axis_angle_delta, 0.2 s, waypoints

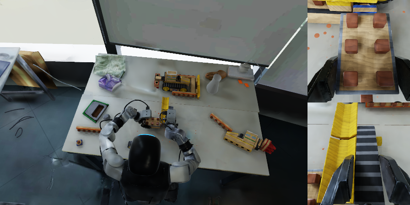R 370 -110 70, 84 -3 -54, -3 -100 1, 31. L 337 13 26, -1 -71 -70, -100 0 2, 63. Camera -153 -39 1107, 51 3 -86, 7 -100 0

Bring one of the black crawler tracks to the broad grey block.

right position: -1.3 0.7 0.3; rotation: -0.01 -0.74 0.68 2.2; gripper: 0.0
left rotation: 0.32 -0.45 0.83 0.1; gripper: 2.3
